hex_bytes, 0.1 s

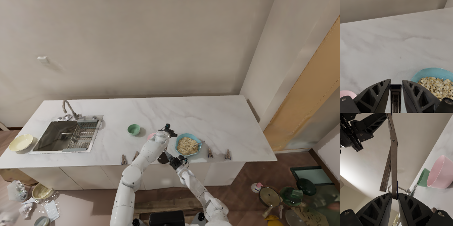R -50 1123 665, -65 -23 72, 13 90 41, 7. L -11 1037 803, 25 60 76, 95 0 -31, 16. Camera 1250, -1 72 69, 100 2 0

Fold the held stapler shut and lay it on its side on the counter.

800800800800800800FFF8168017647EE7B780AE57
